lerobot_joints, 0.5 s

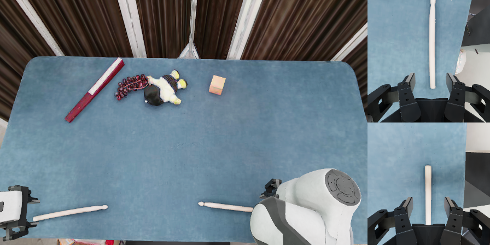R joints 2 -18 -8 -173 8 150 36, 284 -257 103, -7 12 -99, -100 5 8, 51. L joints 18 -25 30 -173 11 147 67, 225 427 121, 2 -12 -99, -97 -22 1, 51. Camera 233 1 880, 37 1 -93, 6 -100 2
{"right_j1.pos": 2.4, "right_j2.pos": -18.2, "right_j3.pos": -8.1, "right_j4.pos": -173.1, "right_j5.pos": 7.8, "right_j6.pos": 150.1, "right_j7.pos": 36.1, "right_grip.pos": 60, "left_j1.pos": 17.7, "left_j2.pos": -24.7, "left_j3.pos": 29.5, "left_j4.pos": -173.0, "left_j5.pos": 11.0, "left_j6.pos": 146.6, "left_j7.pos": 67.3, "left_grip.pos": 60}

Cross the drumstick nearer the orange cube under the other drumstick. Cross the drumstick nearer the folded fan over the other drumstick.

{"right_j1.pos": 10.6, "right_j2.pos": -4.0, "right_j3.pos": -12.1, "right_j4.pos": -174.2, "right_j5.pos": 22.5, "right_j6.pos": 166.7, "right_j7.pos": 24.4, "right_grip.pos": 44, "left_j1.pos": 4.9, "left_j2.pos": -5.3, "left_j3.pos": 39.5, "left_j4.pos": -172.4, "left_j5.pos": -6.2, "left_j6.pos": 164.3, "left_j7.pos": 82.5, "left_grip.pos": 44}
